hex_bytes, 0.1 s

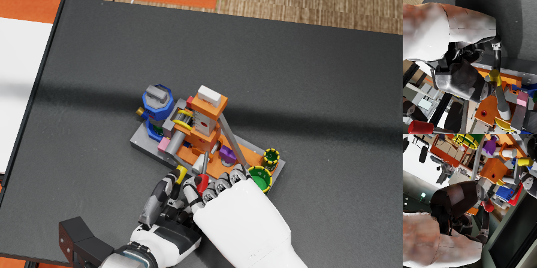R 2 604 200, -33 53 78, -64 -73 23, 13, tips 10 89 181, 0 118 180, -11 82 116, -28 85 117, -46 87 119. L -35 710 247, 29 3 96, -10 -99 6, 15, tips 6 -86 182, -4 -119 178, -16 -84 118, -33 -83 117, -51 -87 118. Camera 765, 0 91 41, 100 0 0

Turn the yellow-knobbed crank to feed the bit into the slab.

800800800800800800FFF8008008008008008008008008008008008008008008008F67D37D88178A5847FFF800800800800800800800800800800800800800800800
